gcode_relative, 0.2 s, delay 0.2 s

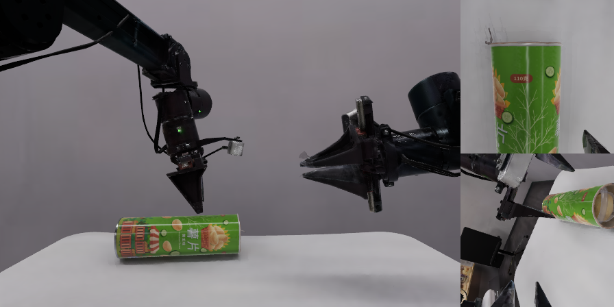R 370 -118 158, 27 95 -18, 39 -28 -88, 16. L 476 52 96, 1 -25 -97, -100 -9 2, 88. Camera -35 -12 197, 100 1 -4, 1 -100 -1

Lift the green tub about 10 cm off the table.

T1 G91 G1 X0.0 Y0.0 Z0.0 A0.0 B0.0 C0.0 S15.4
T2 G91 G1 X-1.0 Y2.8 Z-23.2 A0.1 B0.2 C0.0 S87.8
